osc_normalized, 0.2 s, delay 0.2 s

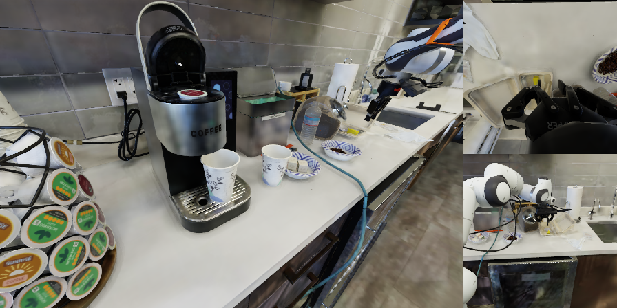R 666 -377 120, 16 -2 -99, 0 100 -2, 49. Camera 333 618 379, 72 -49 -50, -55 -84 3

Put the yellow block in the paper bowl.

[0.021, -0.028, -0.049, -0.001, 0.004, 0.000, -0.11]
